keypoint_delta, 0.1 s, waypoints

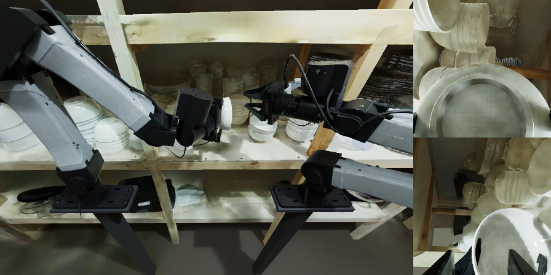R 127 194 442, -70 16 70, 24 97 2, 39. L 43 253 449, 49 20 85, 2 -98 21, 86. Camera 427, 0 61 79, 100 -1 0

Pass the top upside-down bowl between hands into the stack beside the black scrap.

R498501501499497500503506501 L502493500497524495501472507
